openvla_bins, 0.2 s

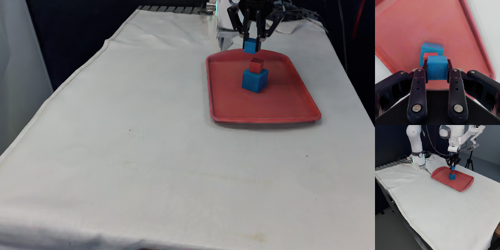R 162 -201 791, 2 79 61, -86 -30 42, 29. Camera 447, -2 -80 -60

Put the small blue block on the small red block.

135 128 130 127 128 128 0
